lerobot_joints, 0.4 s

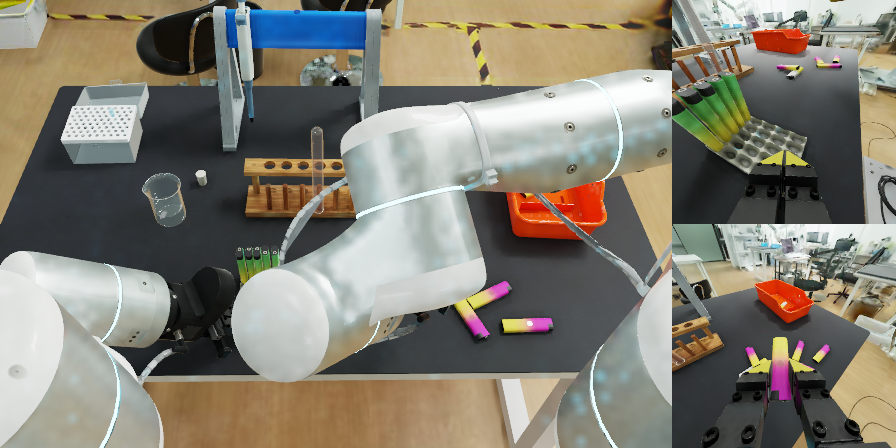R joints -88 36 -5 142 -126 -39 -136, 544 -119 165, 59 -48 -65, -63 -77 0, 21. L joints 80 76 68 117 61 96 -11, 550 138 20, 31 -64 -71, -90 -43 -1, 0. Camera 66 24 859, 63 -2 -78, -2 -100 1
{"right_j1.pos": -87.7, "right_j2.pos": 36.0, "right_j3.pos": -5.3, "right_j4.pos": 142.4, "right_j5.pos": -126.4, "right_j6.pos": -38.9, "right_j7.pos": -135.6, "right_grip.pos": 24, "left_j1.pos": 79.8, "left_j2.pos": 76.0, "left_j3.pos": 68.1, "left_j4.pos": 116.7, "left_j5.pos": 60.7, "left_j6.pos": 95.9, "left_j7.pos": -11.2, "left_grip.pos": 0}

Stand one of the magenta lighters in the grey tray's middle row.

{"right_j1.pos": -86.0, "right_j2.pos": 37.7, "right_j3.pos": -5.8, "right_j4.pos": 140.9, "right_j5.pos": -125.3, "right_j6.pos": -35.9, "right_j7.pos": -135.9, "right_grip.pos": 11, "left_j1.pos": 79.8, "left_j2.pos": 76.0, "left_j3.pos": 68.1, "left_j4.pos": 116.7, "left_j5.pos": 60.7, "left_j6.pos": 95.9, "left_j7.pos": -11.2, "left_grip.pos": 0}
